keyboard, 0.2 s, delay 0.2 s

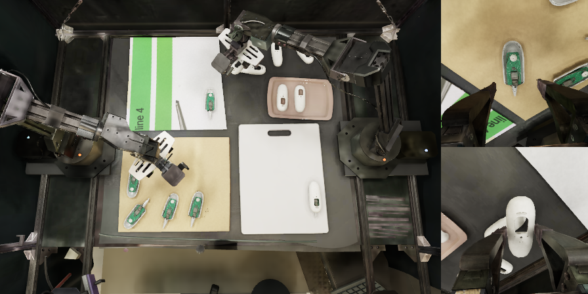R 66 921 501, 1 100 -1, -75 1 66, 36. L -195 920 167, 1 100 0, -63 0 -78, 56. Camera 986, 0 98 22, 100 0 0

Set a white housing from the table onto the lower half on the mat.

R> a19 r1 s40 q14 x6
